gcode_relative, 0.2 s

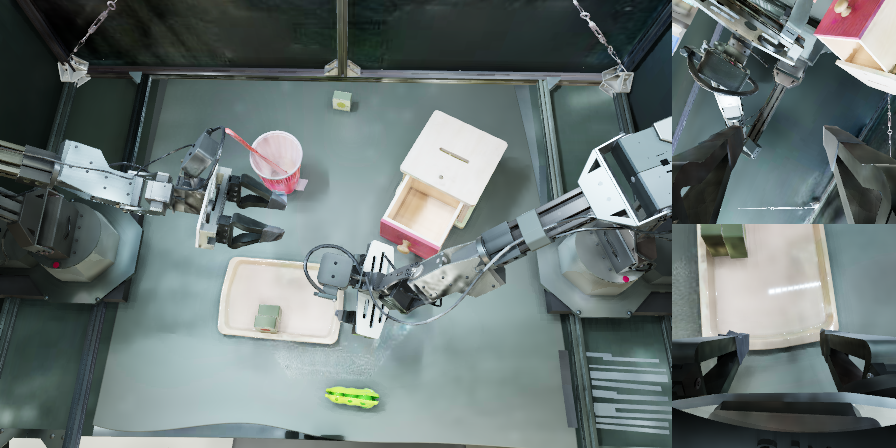R -78 -16 58, 15 54 -83, 98 -17 6, 57. L -7 85 223, -7 -98 -17, 89 2 -45, 56. Camera -317 -21 955, 38 2 -92, 3 -100 -1

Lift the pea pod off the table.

T1 G91 G1 X-15.9 Y-9.6 Z-0.1 A-1.1 B0.6 C0.5 S55.8
T2 G91 G1 X7.5 Y-17.2 Z0.2 A-1.4 B4.1 C1.2 S55.6
